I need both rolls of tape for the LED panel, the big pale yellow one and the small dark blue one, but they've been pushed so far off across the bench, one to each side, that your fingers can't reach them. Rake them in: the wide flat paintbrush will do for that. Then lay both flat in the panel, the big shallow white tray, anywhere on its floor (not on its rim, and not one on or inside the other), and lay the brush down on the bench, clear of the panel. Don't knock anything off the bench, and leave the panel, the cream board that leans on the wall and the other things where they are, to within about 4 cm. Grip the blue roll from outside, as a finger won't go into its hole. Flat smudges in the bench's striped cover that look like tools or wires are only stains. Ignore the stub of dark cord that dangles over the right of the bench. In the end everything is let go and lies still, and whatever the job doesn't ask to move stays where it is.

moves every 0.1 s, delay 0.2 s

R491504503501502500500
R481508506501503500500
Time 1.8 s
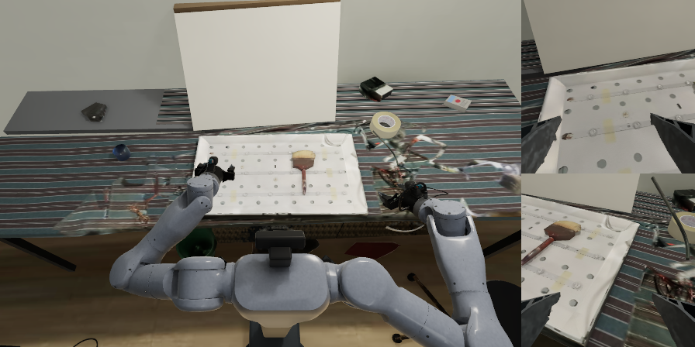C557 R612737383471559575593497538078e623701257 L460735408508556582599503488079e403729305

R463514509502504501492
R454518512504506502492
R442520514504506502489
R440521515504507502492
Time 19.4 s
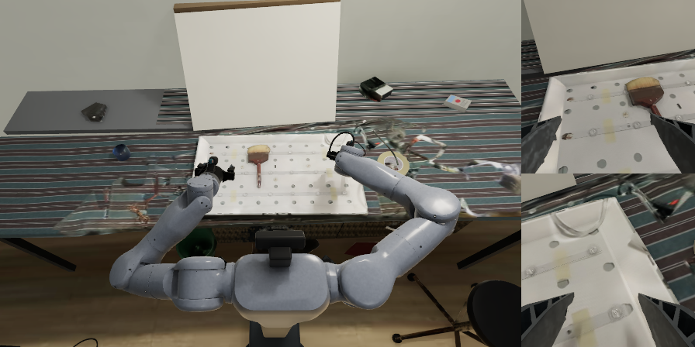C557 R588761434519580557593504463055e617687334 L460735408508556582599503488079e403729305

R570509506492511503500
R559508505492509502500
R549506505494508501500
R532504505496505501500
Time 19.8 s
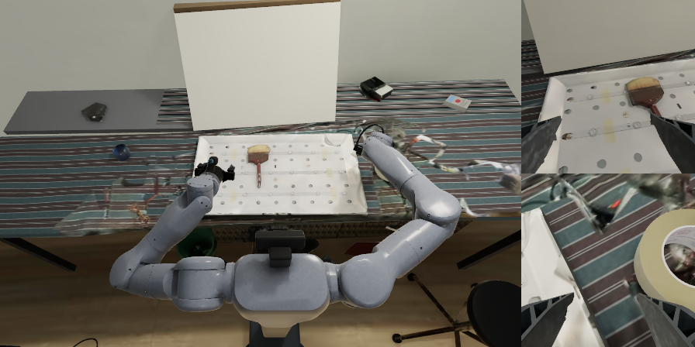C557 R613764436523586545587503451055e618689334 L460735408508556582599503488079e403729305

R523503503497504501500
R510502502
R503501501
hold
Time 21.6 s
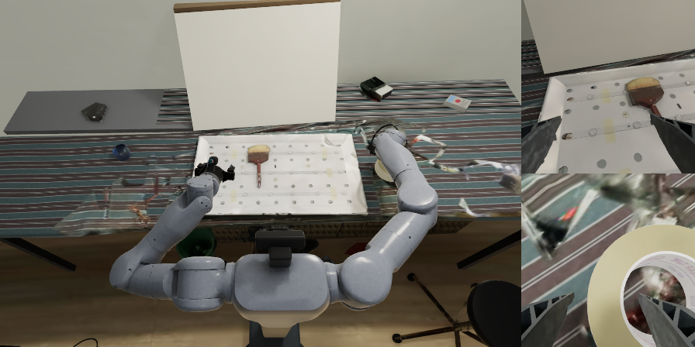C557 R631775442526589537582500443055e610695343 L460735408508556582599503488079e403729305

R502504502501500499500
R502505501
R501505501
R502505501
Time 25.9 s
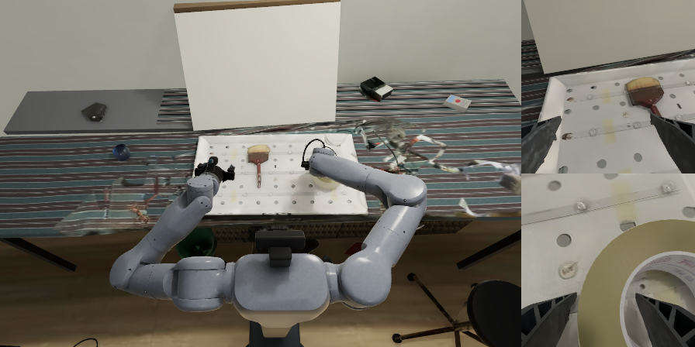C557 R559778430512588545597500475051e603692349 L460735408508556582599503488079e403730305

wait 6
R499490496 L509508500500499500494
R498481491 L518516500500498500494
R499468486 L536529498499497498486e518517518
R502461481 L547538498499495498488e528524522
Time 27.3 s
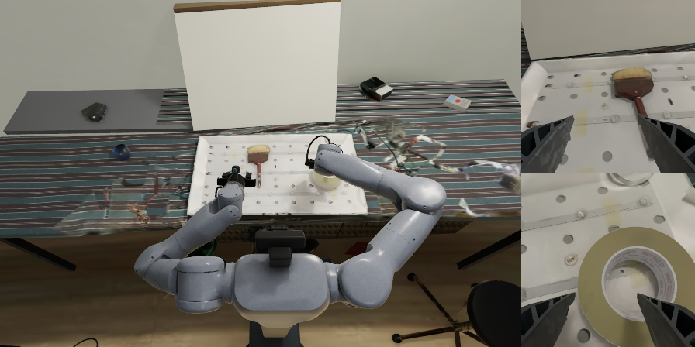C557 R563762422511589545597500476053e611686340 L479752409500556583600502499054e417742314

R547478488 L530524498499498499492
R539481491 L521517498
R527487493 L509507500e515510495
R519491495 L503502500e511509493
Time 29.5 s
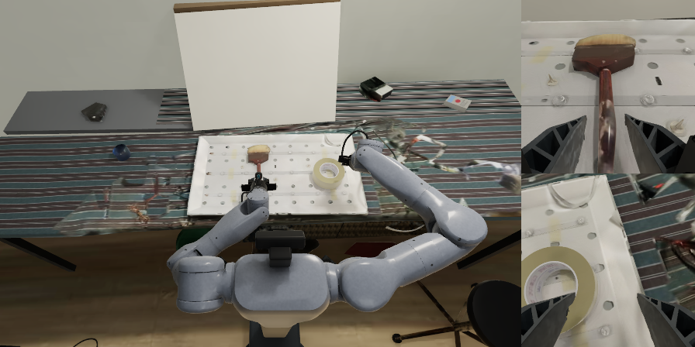C557 R590750416512588545597500475053e625685321 L495779419497557582600500504034e436753318

L500505502
L500504502
L501502501500500500466
L501500500500500499466
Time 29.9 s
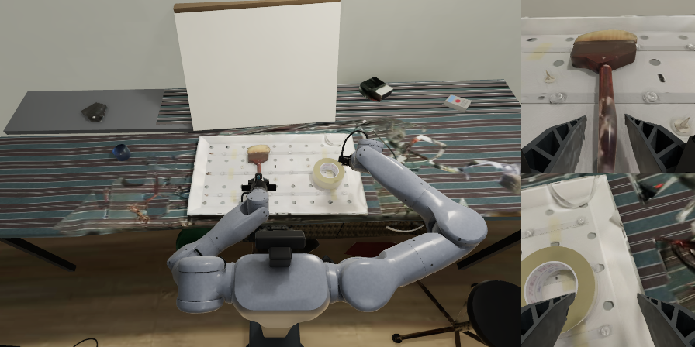C557 R590750416512588545597500475053e625685321 L494781420497557582600500504034e436753318

L501499500500500499482
L500499500500500500484
L500499500500500500484
L500499500500500500484
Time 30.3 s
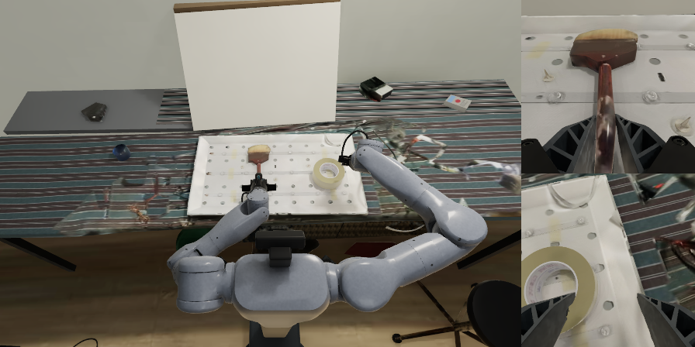C557 R590750416512588545597500475053e625685321 L495781420497557582600500504017e436753318

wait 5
L496489501500501502490
L493478502501503505490
L481461507502505510490
L472452508501506515490
L458450513502507520490
L450456515502510523490
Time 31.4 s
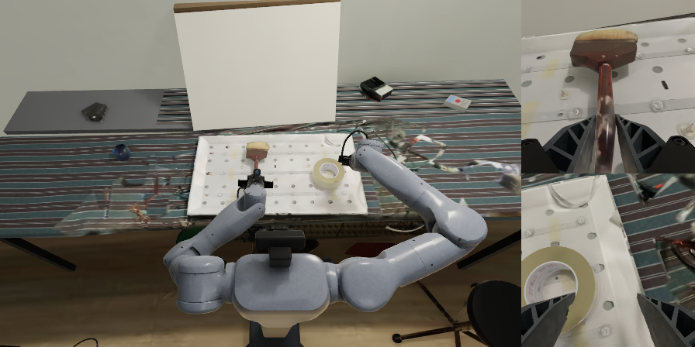C557 R590750416512588545597500475053e625685321 L489771420495558581599512497017e431749321

L442460516501510525490e452450514
L440461516501509526490e448435513
L438461517501509528490
L438464516500509528490
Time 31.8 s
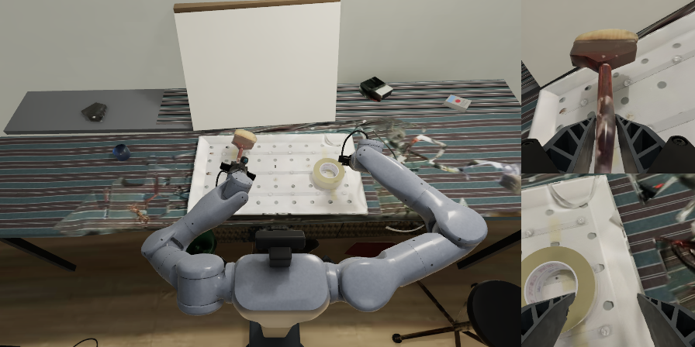C557 R590750416512588545597500475053e625685321 L470755424489556582588544482017e417733325

L435464516499509528490
L432465517498508529490
L430466518498508530490
L430468518498509530490
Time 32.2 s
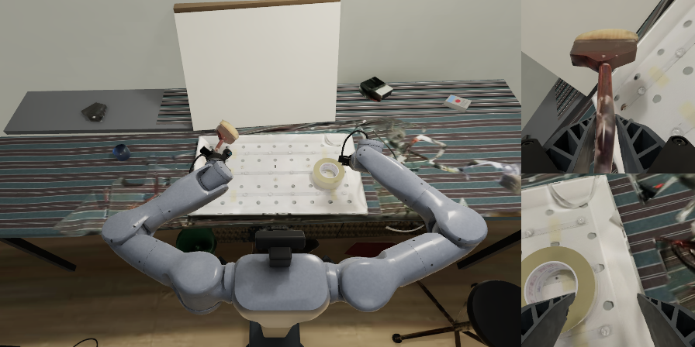C557 R590750416512588545597500475053e625685321 L450744429482554582565569468017e402704326

L431472517496508529490
L432476516495508529490
L433479516494508529490
L433483515493507528490
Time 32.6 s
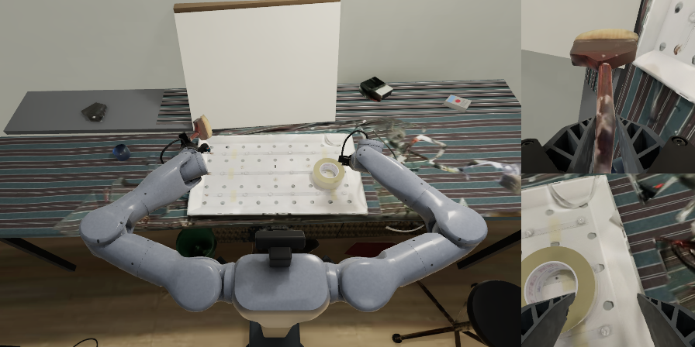C557 R590750416512588545597500475053e625685321 L420733435471550582518587454017e398683319

L434486515492507528490
L434489515491507529490
L434493515490507529490
L434496514489507528490e506496511
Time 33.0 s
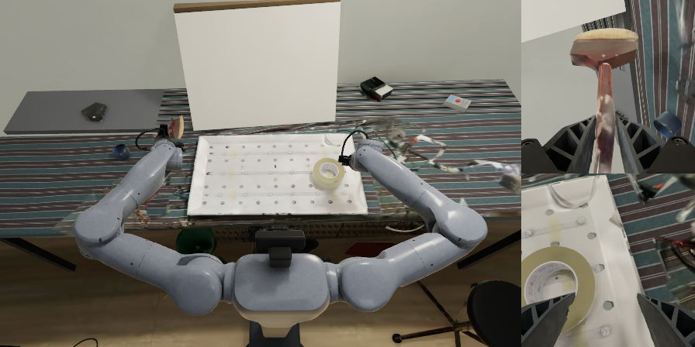C557 R590750416512588545597500475053e625685321 L393727441462546580475579443017e398676317

L434500514488506528490e508499516
L434504514488506528490
L436507514487506528490
L436509513486505527490
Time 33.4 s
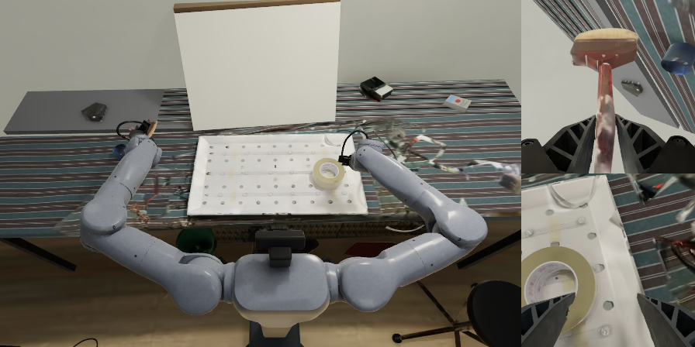C557 R590750416512588545597500475053e625685321 L367726446453542578441550437017e402675323

L445509511487505524490
L453508509489504521490
L467507507492502515490
L478505505495501510490
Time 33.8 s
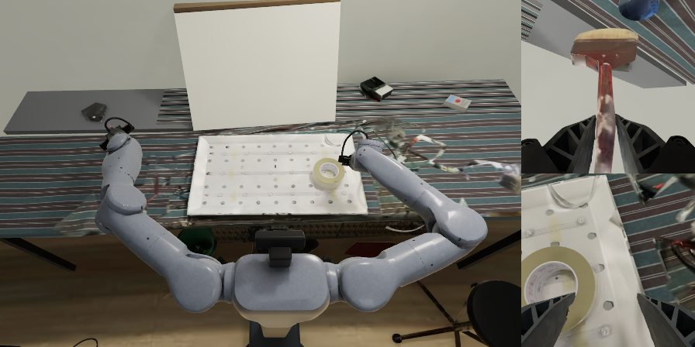C557 R590750416512588545597500475053e625685321 L343729451446539574423513437017e408679334

L490502503498501505490
L496500500
hold
hold
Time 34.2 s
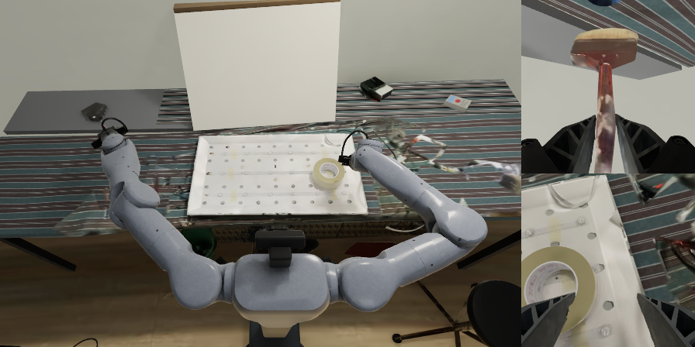C557 R590750416512588545597500475053e625685321 L335731452443538573421501438017e412686340

hold
L500509501
L500519502501501501490
L501528500
L500529499
L509520488499499499490
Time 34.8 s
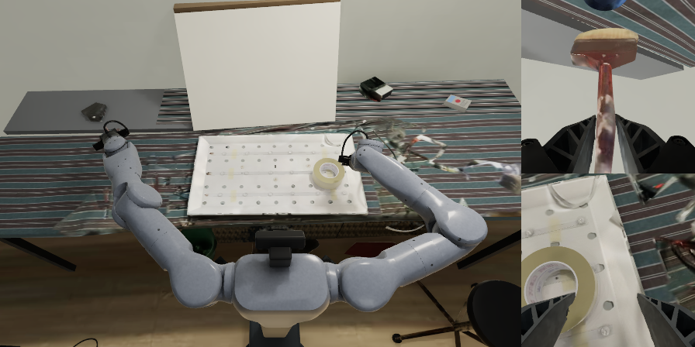C557 R590750416512588545597500475053e625685321 L335736452443537574421500439017e412688341

L517510478
L522504472
L523505469499501498490
L525504467
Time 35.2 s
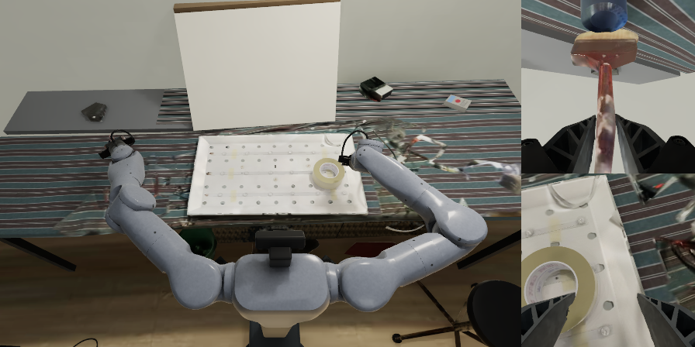C557 R590750416512588545597500475053e625685321 L340742447442537573421499438017e409685336

L525502466
L526501467
L526500467
L525500468
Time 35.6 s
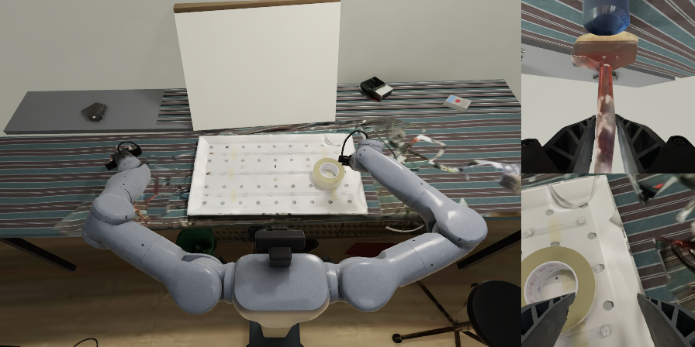C557 R590750416512588545597500475053e625685321 L350743433443538573421499439017e401676323

L524500469
L519500477
L514500484
L505490494
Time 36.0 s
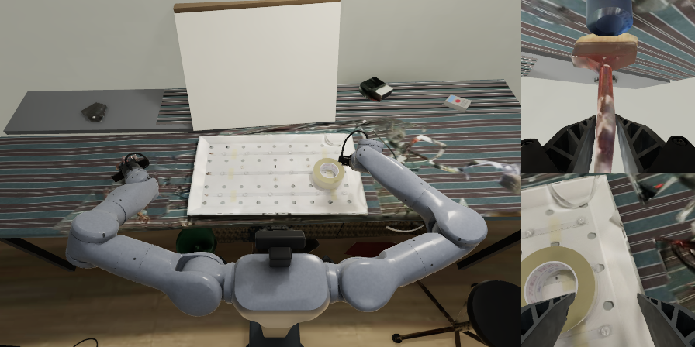C557 R590750416512588545597500475053e625685321 L360743421443538573421499439017e397673311

L500482501
L497473505
L496469506
L497473505
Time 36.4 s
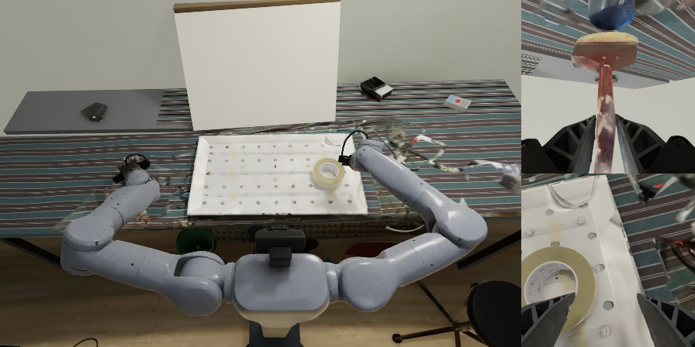C557 R590750416512588545597500475053e625685321 L362739419444539573421500439017e396671307

L497480504
L498491502
L499496501
hold
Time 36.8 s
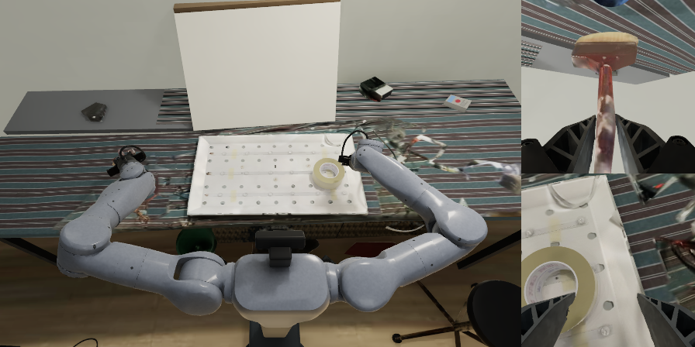C557 R590750416512588545597500475053e625685321 L361730420444538573421500439017e397668305

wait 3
L497501498503497495490
L494502497506494490490
L489504495511489484490
L486504494515486479490
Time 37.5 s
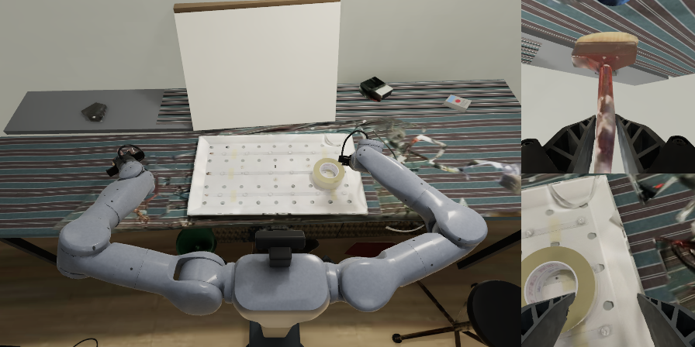C557 R590750416512588545597500475053e625685321 L360730420443539573423506437017e396670304

L486507493516485477490
L485506493517485476490
L485507493517485476490
L486507494518484476490
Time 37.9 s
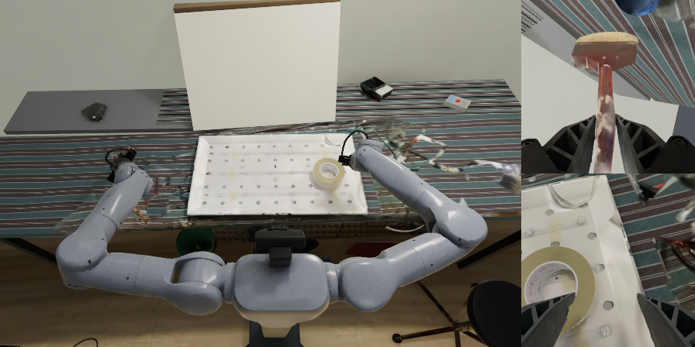C557 R590750416512588545597500475053e625685321 L355733417441541570444541428017e393679299

L486508494518484477490
L486510493517484478490
L486512492516484478490
L486512492516484478490
